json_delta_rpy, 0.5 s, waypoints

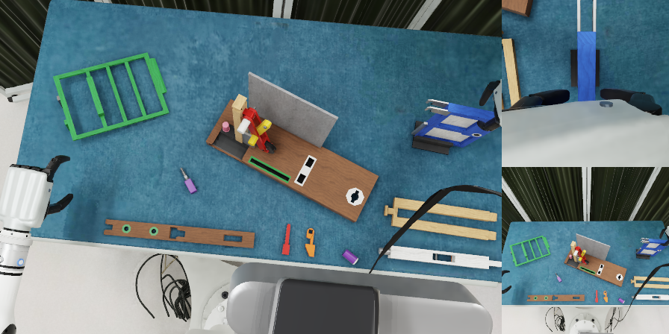R 556 -421 213, 4 25 -97, 99 -12 1, 31, tips -9 75 133, -8 129 139, -15 90 84, -33 89 79, -52 94 76. L 338 399 201, 52 -32 -79, 83 1 55, 72, tips -7 49 137, -7 138 145, 6 84 87, 23 85 82, 42 91 79. Camera 202 15 1118, 21 2 -98, 10 -99 0

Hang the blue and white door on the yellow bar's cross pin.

{"right": {"position": {"x": 0.7, "y": 2.9, "z": -12.5}, "rotation": {"roll": 0.1, "pitch": 0.0, "yaw": -0.2}, "grip": 0.26, "thumb": {"thumb_x": 0.0, "thumb_y": 0.1, "thumb_z": 0.0}, "index": {"index_x": 0.0, "index_y": -0.1, "index_z": 0.0}, "middle": {"middle_x": 0.0, "middle_y": 0.0, "middle_z": 0.1}, "ring": {"ring_x": 0.0, "ring_y": 0.0, "ring_z": -0.1}}, "left": {"position": {"x": 0.3, "y": -0.2, "z": -0.1}, "grip": 0.75, "thumb": {"thumb_x": 0.0, "thumb_y": 1.2, "thumb_z": 0.0}, "index": {"index_x": 0.1, "index_y": -1.2, "index_z": 0.0}}}
